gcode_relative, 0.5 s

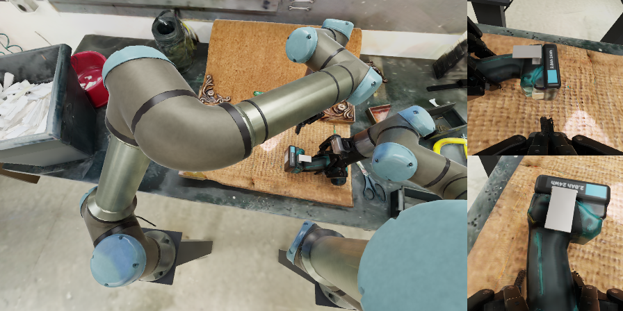R 349 -232 64, -7 47 -88, 98 19 2, 53. L 454 -151 125, -50 14 -86, 4 99 14, 0. Camera 75 1 766, 38 9 -92, 10 -99 -5

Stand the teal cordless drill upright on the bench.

T1 G91 G1 X0.5 Y-4.7 Z23.5 A-1.4 B0.7 C-0.4 S12.9
T2 G91 G1 X-5.0 Y30.2 Z18.1 A-0.6 B-3.4 C-0.4 S40.0
